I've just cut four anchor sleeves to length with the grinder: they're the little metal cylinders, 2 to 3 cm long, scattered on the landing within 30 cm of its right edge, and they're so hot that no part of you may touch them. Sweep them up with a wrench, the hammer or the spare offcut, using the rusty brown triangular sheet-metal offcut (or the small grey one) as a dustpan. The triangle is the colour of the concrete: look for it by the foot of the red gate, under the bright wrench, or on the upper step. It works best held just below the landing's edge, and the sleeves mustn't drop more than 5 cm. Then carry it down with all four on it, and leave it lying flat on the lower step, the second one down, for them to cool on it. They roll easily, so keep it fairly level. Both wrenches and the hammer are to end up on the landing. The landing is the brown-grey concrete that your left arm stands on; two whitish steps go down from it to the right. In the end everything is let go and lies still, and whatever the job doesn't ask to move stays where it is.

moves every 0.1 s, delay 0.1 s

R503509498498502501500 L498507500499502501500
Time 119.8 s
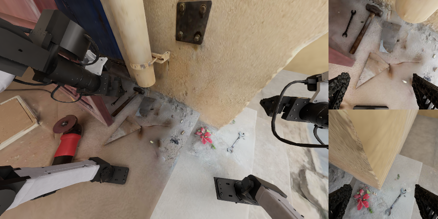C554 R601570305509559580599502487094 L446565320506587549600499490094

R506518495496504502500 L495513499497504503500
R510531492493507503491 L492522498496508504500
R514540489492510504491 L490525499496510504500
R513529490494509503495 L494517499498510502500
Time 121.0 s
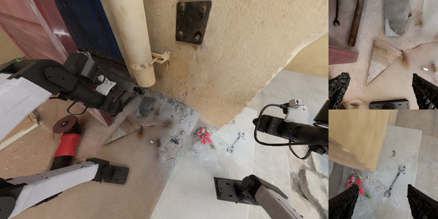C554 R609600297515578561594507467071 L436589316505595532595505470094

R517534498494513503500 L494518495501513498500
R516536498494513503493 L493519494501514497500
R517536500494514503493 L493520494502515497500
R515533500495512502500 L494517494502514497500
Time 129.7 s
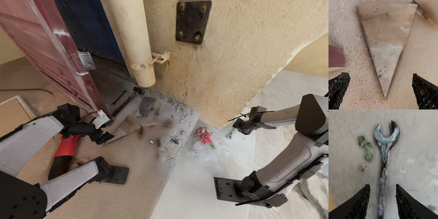C554 R629669323513595529572511431040 L416625302527592528572500430094

R492513495500497503500 L507499498500501496500
R492512494500497503500 L507499498500501496500
R495509495500498502500 L507499498500501496500
R498505496500499501500 L507499498501501496500
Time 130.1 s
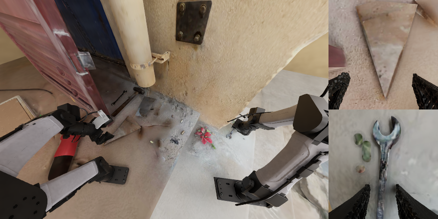C554 R629670323513595529572511431040 L416625302527592528572500430094

R498505496500500500500 L507499498501501496500
R498505496 L507499498500501496500
R497505496 L508499498500501496500
R497506495 L508499498500501496500
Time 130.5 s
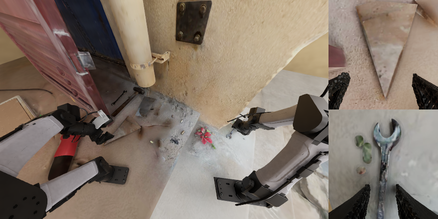C554 R630670323513595530572511431040 L416625302527592528572500430094

R497506495 L507499498500501496500
R496506495 L507499498500501496500
R496506494 L507499498500501496500
R496506494 L507499498500501496500
R496506494 L507499498501501496500
R496506494 L507499498501501496500
R496506494 L507499498500501496500
R496506494 L508499498500501496500
R496505494 L508499498500501496500
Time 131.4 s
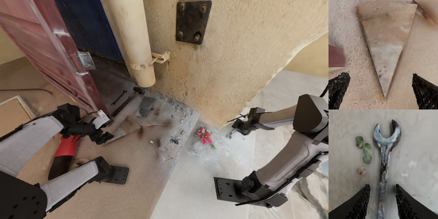C554 R630670323514594530572512432040 L416625302527592528572500430094

R496505494 L507499498500501496500
R497506495498499502480 L507499498500501496500
R497507496498499502480 L507499498500501496500
R498507497498499502469 L507499498500501496500
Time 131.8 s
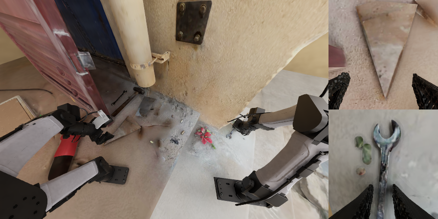C554 R630670323514594530572511431021 L416625302527592528572500430094

R498507498499499502479 L507499498501501496500
R498506498499499502489 L507499498501501496500
R497506498499499502489 L507499498501501496500
R498491497499499502489 L508499498500501495500
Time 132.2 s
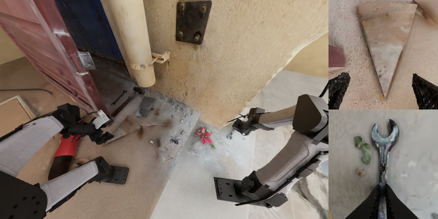C554 R630670323514594530572511431011 L416625302527592528572500430094

R500476495 L508499498500501495500
R499462492 L507499498500501496500
R498448491 L507499498500501496500
R500444493 L507499498501501496500
R494448485501497501490 L507499498501501496500
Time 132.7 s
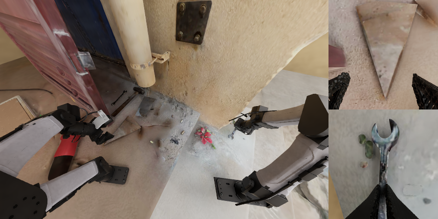C554 R629663322513595529572511431011 L416625302527592528572500430094

R486457475499497502490 L507499498500501496500
R478461467497496503490 L508499498500501496500
R481468472498496502490 L508499498500501495500
R480470473499496501490 L507499498500501496500
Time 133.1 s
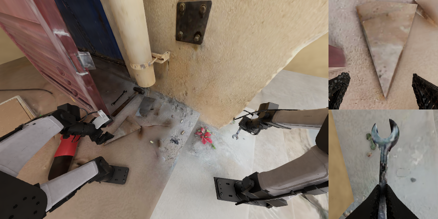C554 R626651316513595529572511432011 L416625302527592528572500430094

R478472471499496501490 L507499498500501496500
R473471465499496501490 L507499498501501496500
R478475473499497501490 L507499498501501496500
R476475474500496500490 L507499498501501496500
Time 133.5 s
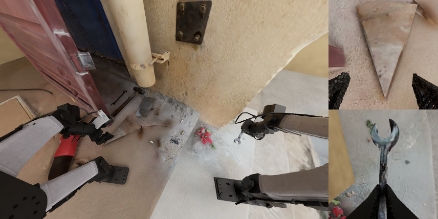C554 R620643306513595528573510432011 L416625302527592528572500430094

R473476473499496500490 L508499498500501496500
R469475466498497500490 L508499498500501496500
R475478471 L507499498500501496500
R474480473498499500490 L506499498501501496500
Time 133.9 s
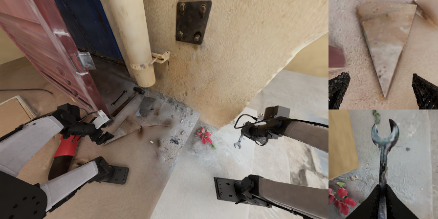C554 R613638300512595529576510436011 L416625302527592528572500430094

R470482472497499500490 L506499498501501496500
R464481469497498500490 L506499498500501497500
R473483474 L506499498500501497500
R473485477497500500490 L505499498500501497500
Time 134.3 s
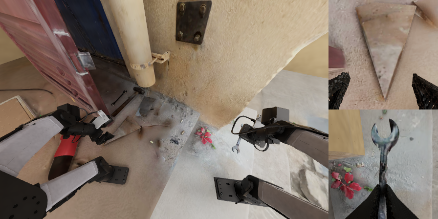C554 R604632295511595530579510439011 L416625302528592529572500430094

R469486479497500500490 L505499498500501497500
R461484479497499499490 L505499498500501497500
R472486482 L506499498500501497500
R475487486498502499490 L506499498500501497500
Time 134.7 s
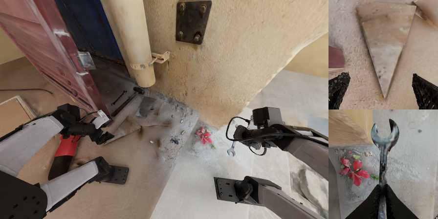C554 R590627291510595530583509445011 L416625302528592529572500430094

R473485491499503499490 L505499498500501497500
R465480497501501499490 L505499498500501497500
R473477501503502499490 L505499499500501497500
R474477503503503499490 L505499499500501497500
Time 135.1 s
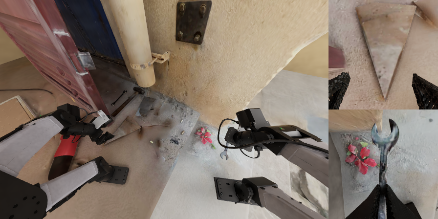C554 R581626289509596527585507447011 L416625302528592529572500430094

R471482501501503498490 L505499498500501497500
R464485500498501497490 L506499498500501497500
R475487500499502498490 L505499498500501497500
R477485500501504498490 L505499498500501497500
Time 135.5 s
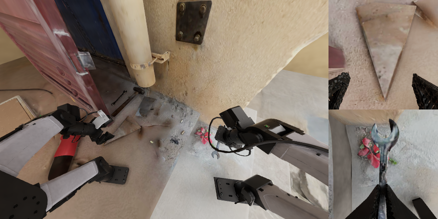C554 R568624290508596527587506451011 L416625302528592529572500430094

R474484498502503498490 L506499498500501497500
R465483498501501497490 L505499498500501497500
R473484499 L505499498500501497500
R476485498502503498490 L506499498500501497500
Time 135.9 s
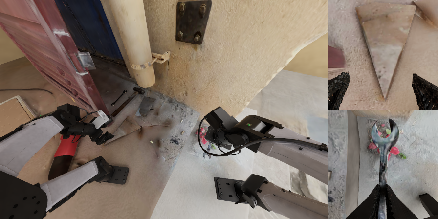C554 R555622289508596526589505454011 L416625302528592529572500430094

R474486495502503498490 L505499498500501497500
R467486493502501498490 L505499499500501497500
R474487495 L505499498500501497500
R476487495502502498490 L505499498500501497500
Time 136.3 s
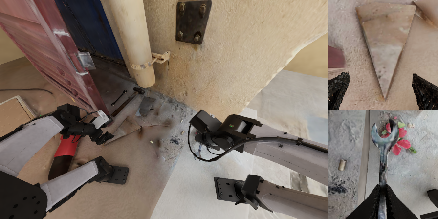C554 R543622287507596527590505457011 L416625302528592529572500430094

R475488493501502497490 L506499498500501497500
R467488492501501497490 L506499498500501497500
R475488493 L505499498500501497500
R477489492502501498490 L505499498500501497500
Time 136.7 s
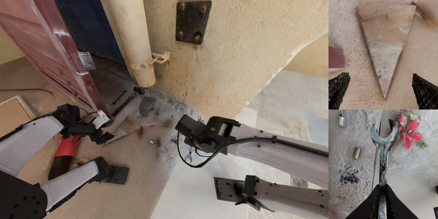C554 R533622285507596527591505458011 L416625302528592529572500430094

R477489489502501497490 L505499498500501497500
R470490487502500497490 L506499498500501497500
R477490490501501497490 L505499498500501497500
R479491490502502497490 L505499498
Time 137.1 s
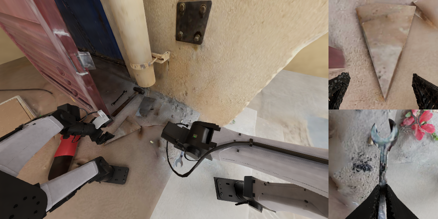C554 R522622282506596527592505461011 L416625302528592529572500430094

R478491488502501497490 L505499498
R471492486502500496490 L505499498
R478491488501500497490 L504499498
R479491489501501497490 L506507498
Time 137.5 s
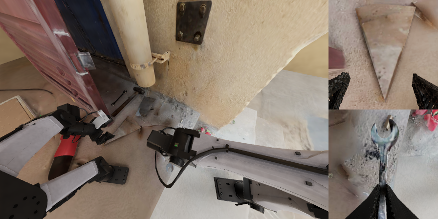C554 R508623277505596528593506463011 L417625302528591529572500430094

R480491488501501496490 L508515498498499497500
R472492486501500496490 L509522498497498497500
R480492488502499496490 L507517500498498497500
R483499490502500497490 L506518503499498498500
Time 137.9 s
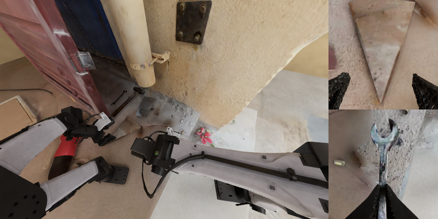C554 R499624273504596528593506464011 L418629301530592527572497431094

R484505493502501497490 L505520505500497500500
R480508494502501498490 L506522505
R488518495502500497490 L507520507
R496522497502501497490 L505516511
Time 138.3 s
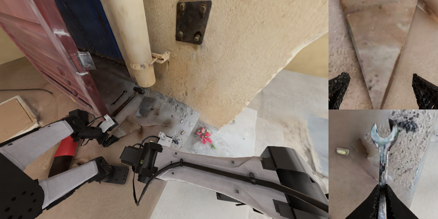C554 R492630269506596528594504465011 L420636301531591526573495432094

R501520500502501497490 L504513511
R504521501502501497490 L504512510
R505520500502501497490 L504512508
R504514501502500497490 L503510506
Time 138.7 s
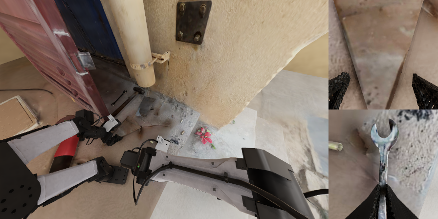C554 R490636269507596528593504465011 L422639304531591527573496431094

R504511501502500498490 L501510504499498502500
R505509502502500498490 L501509504499498502500
R507506501502500497490 L501508502498498502500
R507507501502500496490 L501508501498498502500
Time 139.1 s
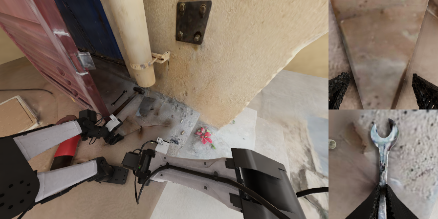C554 R490640269506596528593505465011 L423641306531591528573497432094

R508509501501500496490 L501509499497498501500
R508510501501500496490 L501510498497498501500
R506506501501500497490 L501508498498499501500
R503503502501500498490 L502505498498500501500
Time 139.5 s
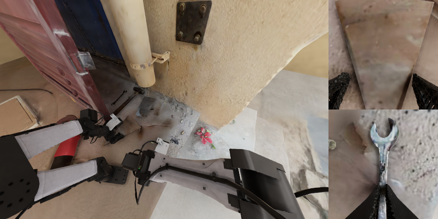C554 R489641269506595529593505465011 L423641308530590531573499432094

R503503502 L502505497
R503503502 L502505497
R503503502 L502505496
R503503502 L502505496
